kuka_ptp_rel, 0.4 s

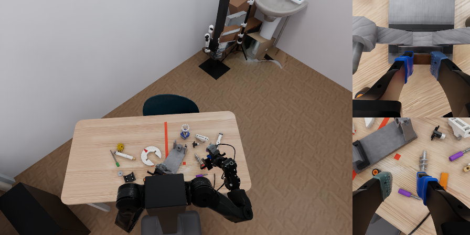R joints -35 53 32 115 66 26 -46, 220 -222 207, 48 42 -77, 48 -86 -17, 32. L joints 13 -14 32 103 -2 2 47, 186 25 59, 44 -27 -86, -53 -85 -1, 22. Camera -162 -38 1334, 50 -3 -86, -8 -100 -1

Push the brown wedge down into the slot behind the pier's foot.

R: GRIP(31.9)
L: PTP_REL {A1 -0.33, A2 0.40, A3 0.21, A4 -2.85, A5 0.08, A6 0.00, A7 -2.39}
L: GRIP(0.0)
